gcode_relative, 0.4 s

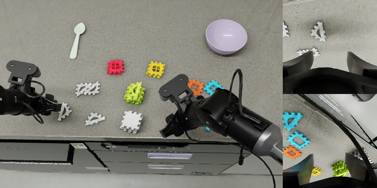R 245 -92 97, 27 23 -93, -59 81 3, 62. L 288 299 90, 43 -13 -89, 20 98 -5, 62. Camera 4 -5 715, 45 4 -89, 2 -100 -3

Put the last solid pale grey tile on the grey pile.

T1 G91 G1 X-0.6 Y-43.6 Z4.8 A1.4 B-1.1 C-3.9 S61.8
T2 G91 G1 X0.0 Y0.0 Z0.0 A0.0 B0.0 C0.0 S62.3
